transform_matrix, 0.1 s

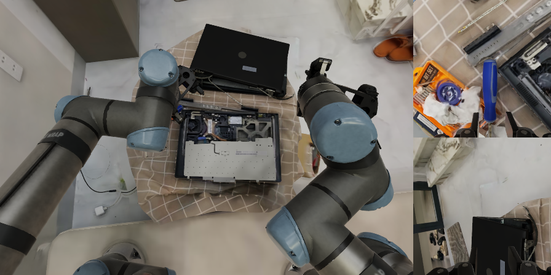R 533 -215 228, 73 -16 -67, -66 13 -74, 38. L 494 175 74, 14 16 -98, -64 -74 -21, 33. Camera 199 5 728, 32 5 -95, 6 -100 -4
right matrix: -0.205 -0.655 0.727 0.533 -0.979 0.132 -0.157 -0.215 0.007 -0.744 -0.668 0.228; gripper: 0.038
left matrix: 0.760 -0.635 0.135 0.494 -0.650 -0.744 0.159 0.175 0.000 -0.208 -0.978 0.074; gripper: 0.033

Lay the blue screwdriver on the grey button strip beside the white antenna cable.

right matrix: -0.205 -0.655 0.727 0.533 -0.979 0.133 -0.156 -0.215 0.006 -0.743 -0.669 0.228
left matrix: 0.755 -0.641 0.136 0.497 -0.655 -0.737 0.166 0.181 -0.006 -0.214 -0.977 0.037
